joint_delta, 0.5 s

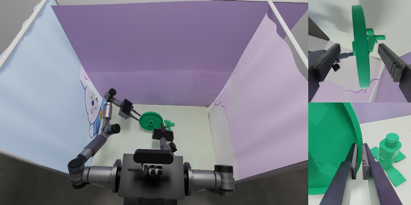R joints 107 -103 -129 -91 -37 65 51, 454 -73 127, 87 0 -50, -8 -99 -13, 6. L joints -146 -106 66 -42 -23 109 -104, 488 125 173, -24 -75 -62, 95 -4 -32, 52. Camera -113 4 1416, 52 0 -86, 3 -100 2

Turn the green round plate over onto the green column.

R501497501498501500503494 L487512495550482479490501
